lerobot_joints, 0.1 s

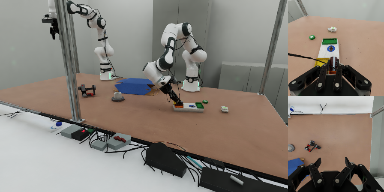R joints 1 3 -6 -85 -3 90 -3, 575 -584 480, 4 -7 -100, -3 -100 7, 89. L joints -33 37 20 -105 28 112 -139, 549 549 64, -22 67 -71, 95 32 0, 31. Camera 1665 804 487, -85 -41 -32, -43 90 0
{"right_j1.pos": 0.7, "right_j2.pos": 3.1, "right_j3.pos": -5.6, "right_j4.pos": -85.1, "right_j5.pos": -3.2, "right_j6.pos": 89.7, "right_j7.pos": -2.7, "right_grip.pos": 100, "left_j1.pos": -32.9, "left_j2.pos": 37.2, "left_j3.pos": 20.3, "left_j4.pos": -105.4, "left_j5.pos": 28.2, "left_j6.pos": 112.2, "left_j7.pos": -138.9, "left_grip.pos": 35}

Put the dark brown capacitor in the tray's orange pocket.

{"right_j1.pos": 0.7, "right_j2.pos": 3.1, "right_j3.pos": -5.6, "right_j4.pos": -85.1, "right_j5.pos": -3.2, "right_j6.pos": 89.7, "right_j7.pos": -2.7, "right_grip.pos": 100, "left_j1.pos": -32.8, "left_j2.pos": 38.2, "left_j3.pos": 20.2, "left_j4.pos": -104.5, "left_j5.pos": 27.5, "left_j6.pos": 112.1, "left_j7.pos": -139.2, "left_grip.pos": 0}
